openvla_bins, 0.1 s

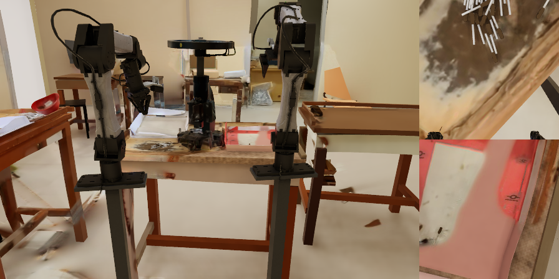R 261 -259 1162, -5 72 70, 99 -4 12, 94. L -259 -112 1138, 16 87 46, 55 31 -77, 43. Camera 413, 0 -95 -31

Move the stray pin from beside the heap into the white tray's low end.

128 128 128 128 128 128 255 134 134 130 125 139 135 96
